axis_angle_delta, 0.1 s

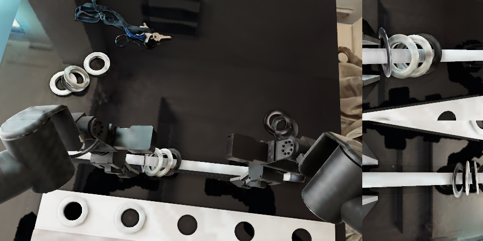R 349 -114 27, 1 43 -90, 100 0 2, 44. L 338 125 27, -1 -43 -90, -100 1 1, 44. Camera 144 27 857, 35 0 -94, 11 -99 4

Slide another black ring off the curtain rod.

right position: -0.3 0.2 -0.1; rotation: 0.34 0.94 0.05 0.6; gripper: 4.5
left position: 0.3 0.4 -0.1; rotation: 0.44 -0.36 0.82 0.7; gripper: 4.5
